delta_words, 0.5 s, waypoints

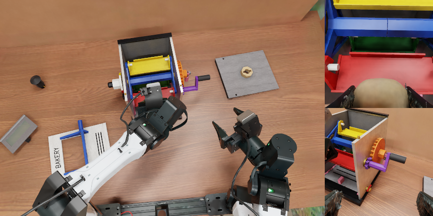R 183 677 210, -49 28 82, 85 -6 53, 69. L -41 761 295, -13 65 75, 98 -1 18, 47. Camera 947, -1 94 34, 100 1 0

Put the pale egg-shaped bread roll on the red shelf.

R right 0 tipaway 0 open 1 L right 3 down 3 away 29 tipaway 1 cw 1 tipleft 1 close 3
